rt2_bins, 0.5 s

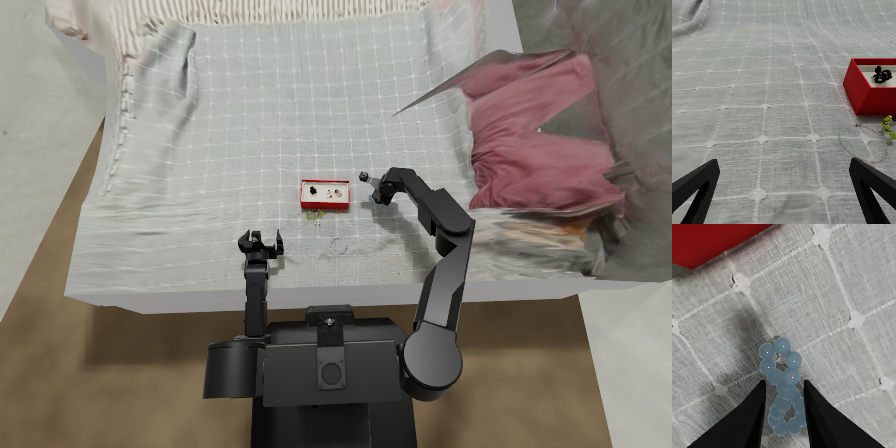R 586 -199 41, 9 15 -98, 88 -48 0, 29. L 450 221 75, 94 -2 -34, -2 -100 0, 99. Camera -1 0 1235, 38 -3 -93, -4 -100 1

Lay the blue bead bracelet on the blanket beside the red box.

0 129 126 116 128 128 127 191 128 128 128 128 128 128 3
